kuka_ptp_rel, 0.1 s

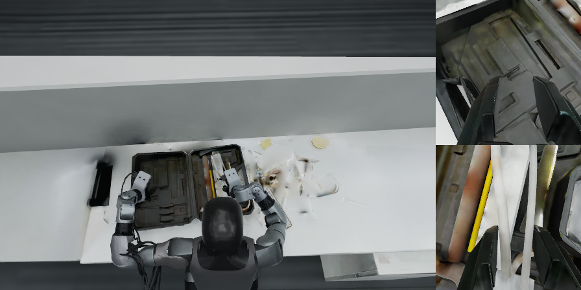R joints -57 -26 23 -9 112 68 -72, 301 -24 85, 51 29 -81, 39 -92 -8, 30. L joints 7 79 40 -12 -53 57 -42, 269 298 147, 64 -32 -69, -44 -90 1, 31. Camera -117 32 1144, 51 0 -86, 2 -100 2

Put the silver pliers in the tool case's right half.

R: PTP_REL {A1 -1.74, A2 3.74, A3 1.56, A4 2.45, A5 -1.66, A6 -2.61, A7 -1.76}
R: GRIP(0.0)
L: GRIP(30.2)
